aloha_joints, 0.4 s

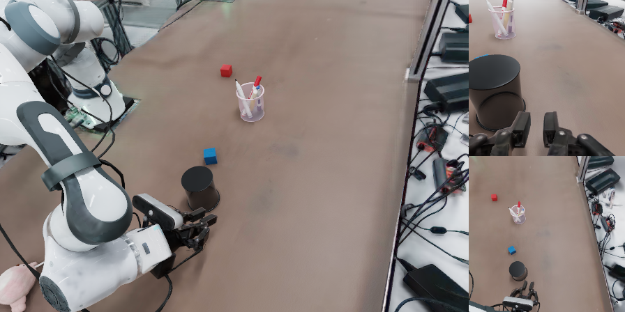R joints -61 60 23 -74 29 97 -135, 568 -282 60, 21 82 -53, 98 -21 6, 17. Camera 878 -596 738, -35 57 -74, 91 41 -12
[-1.059, 1.040, 0.394, -1.285, 0.501, 1.696, -2.348, 0.26]

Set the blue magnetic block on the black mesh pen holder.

[-0.930, 0.257, 0.376, -2.081, 0.501, 2.167, -1.919, 0.61]
